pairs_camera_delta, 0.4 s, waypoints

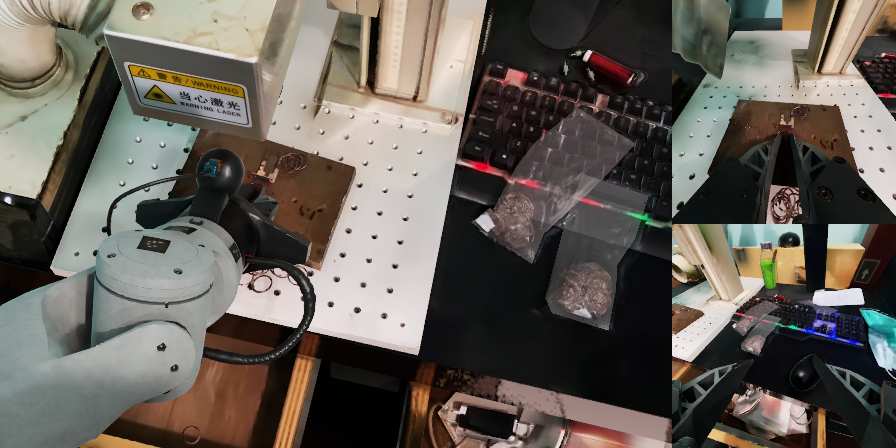R 325 116 678, -7 -48 87, 100 -3 7, 82. L -78 -28 831, 18 -34 92, 97 22 -11, 17. Camera 769, 0 -42 -91

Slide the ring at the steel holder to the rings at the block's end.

L: position x=-10 y=-2 z=-8 rotation rx=+0.4 ry=+0.4 rz=+0.7 grip=-2
